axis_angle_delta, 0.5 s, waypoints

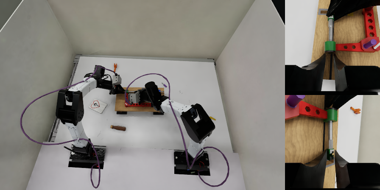R 382 28 102, 45 74 -51, 70 7 71, 16. L 387 129 101, 7 -91 -42, -100 -7 -1, 17. Camera -108 -23 984, 47 2 -88, 5 -100 0

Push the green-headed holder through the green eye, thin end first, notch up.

right position: 0.0 1.5 -0.1; rotation: 0.24 0.95 -0.18 1.2; gripper: 0.0
left position: -0.1 0.0 0.0; rotation: -0.70 0.46 -0.55 0.3; gripper: 1.6
